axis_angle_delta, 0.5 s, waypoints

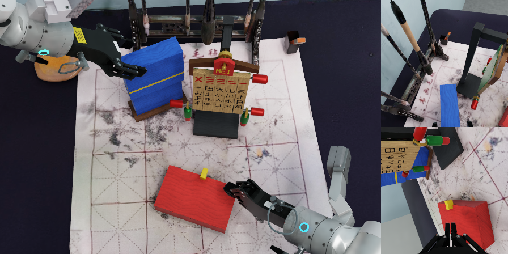R 370 -30 85, 56 60 -57, -38 -42 -82, 0. L 575 124 197, 23 -62 -75, -94 -35 0, 52. Camera 164 52 808, 41 -3 -91, -6 -100 0

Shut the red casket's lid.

right rotation: 0.24 -0.15 0.96 0.1
left position: -10.9 8.7 0.4; rotation: -0.33 -0.15 0.93 7.9; gripper: 5.2
